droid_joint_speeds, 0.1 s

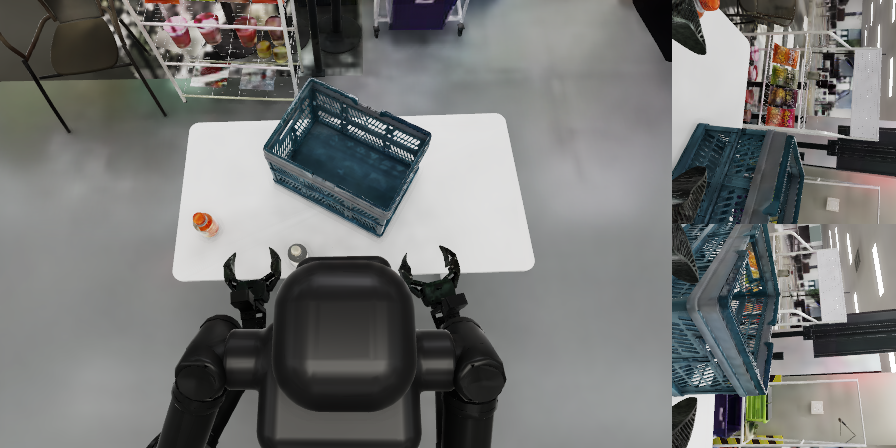R joints 57 0 -7 -122 -10 -21 23, 301 -217 277, 97 25 -7, 25 -97 -6, 95. L joints 55 21 -10 -119 11 -24 25, 307 254 235, 98 12 -14, 13 -99 7, 95. Camera 11 -5 1392, 29 2 -96, 1 -100 -2

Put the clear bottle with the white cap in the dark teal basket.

[0.00, 0.00, 0.00, 0.00, 0.00, 0.00, 0.00, 0.00, 0.23, 0.46, 0.02, -0.83, 0.31, 1.29, 0.04, 0.00]
